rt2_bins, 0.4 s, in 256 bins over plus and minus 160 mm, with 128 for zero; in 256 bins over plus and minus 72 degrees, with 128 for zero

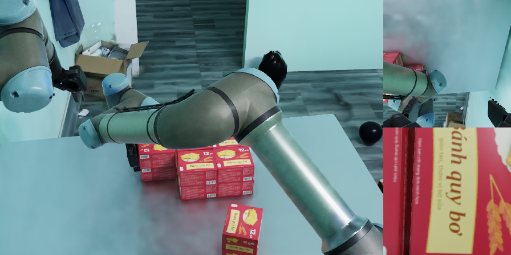R 696 91 32, 1 -13 -99, -100 -5 0, 61. L 367 220 522, 45 0 -89, 1 100 0, 87. Camera -516 -15 1137, 78 -4 -62, -6 -100 0

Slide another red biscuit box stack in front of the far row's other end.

0 128 132 133 128 128 128 75 128 128 128 128 128 128 0
